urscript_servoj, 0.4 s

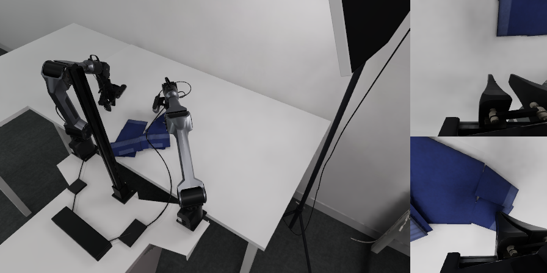R joints 46 142 -127 -3 63 -68, 390 100 16, 20 14 -97, 88 42 24, 0. L joints 15 85 -48 0 57 87, 227 361 69, -2 0 -100, -95 -32 2, 36. Camera -423 -622 1002, 58 37 -73, 55 -83 1
servoj([0.7997, 2.4732, -2.2176, -0.0458, 1.1011, -1.1937]) # right
rq_move(255) # right
servoj([0.2705, 1.4858, -0.8318, -0.0070, 0.9955, 1.5173]) # left
rq_move(162) # left

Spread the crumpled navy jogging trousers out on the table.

servoj([0.6825, 2.3885, -2.0405, -0.0348, 1.1448, -1.1084]) # right
servoj([0.1472, 1.5039, -0.8514, -0.0241, 0.9939, 1.4273]) # left
